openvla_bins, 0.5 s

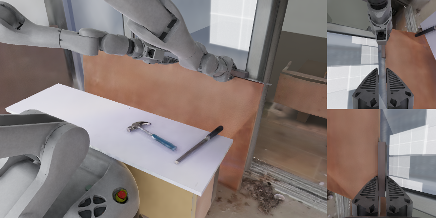R 307 -162 1200, 55 0 84, 26 -95 -17, 27. L 59 -227 1160, 76 1 65, -24 93 27, 29. Camera 747, 0 -85 -52

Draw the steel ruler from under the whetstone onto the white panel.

129 127 128 128 127 128 48 128 128 128 128 128 128 64
